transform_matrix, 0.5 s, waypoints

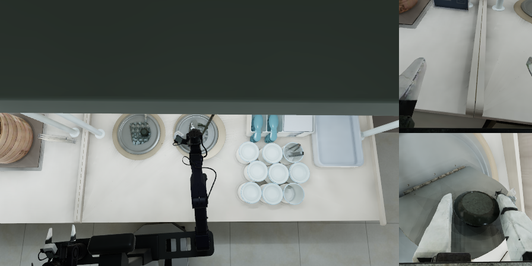R 577 -319 241, 74 7 -67, 63 -40 66, 44. L 130 335 316, 99 3 -16, 3 -100 1, 101. Camera 272 -335 1618, 20 -2 -98, -8 -100 0
right matrix: 0.221 0.635 0.741 0.577 0.915 -0.398 0.068 -0.319 0.338 0.663 -0.668 0.241; gripper: 0.044
left matrix: 0.161 0.029 0.987 0.130 0.015 -1.000 0.027 0.335 0.987 0.010 -0.161 0.316; gripper: 0.101

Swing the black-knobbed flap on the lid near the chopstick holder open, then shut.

right matrix: 0.352 0.558 0.752 0.570 0.701 -0.689 0.182 -0.363 0.620 0.463 -0.634 0.221; gripper: 0.034
